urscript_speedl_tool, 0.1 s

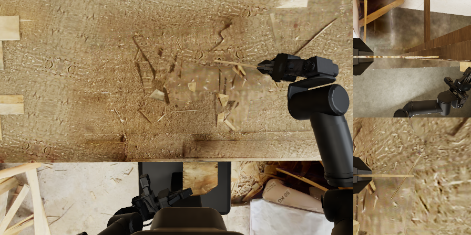R 279 797 96, -39 91 14, -14 9 -99, 3. L 26 872 -384, 93 -1 36, 0 -100 -1, 3. Camera 865, -2 99 -10, 100 2 0

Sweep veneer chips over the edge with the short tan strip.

speedl(in_tool([-0.009, -0.036, 0.011, -0.13, 0.01, 0.02]), a=5) # right
rq_move(255) # right
speedl(in_tool([-0.004, 0.000, -0.002, -0.01, -0.05, 0.01]), a=5) # left
rq_move(255) # left
